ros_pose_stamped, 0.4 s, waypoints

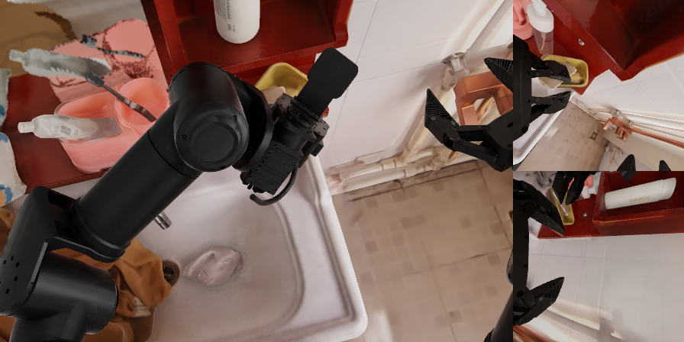R 483 -344 177, 94 23 -26, 25 -97 4, 95. L 499 -142 94, 49 -34 -80, -74 -65 -18, 24. Camera 166 17 902, 30 -8 -95, -24 -97 0
right_pose: {position: {x: 0.4826, y: -0.3442, z: 0.1766}, orientation: {x: -0.785, y: -0.113, z: -0.607, w: 0.060}}
right_gripper: {position: 0.0946}
left_pose: {position: {x: 0.4988, y: -0.1422, z: 0.0942}, orientation: {x: 0.852, y: -0.419, z: 0.310, w: 0.048}}
left_gripper: {position: 0.0239}

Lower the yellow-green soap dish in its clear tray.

left_pose: {position: {x: 0.5322, y: -0.1630, z: 0.0346}, orientation: {x: 0.846, y: -0.432, z: 0.310, w: 0.049}}
left_gripper: {position: 0.0231}
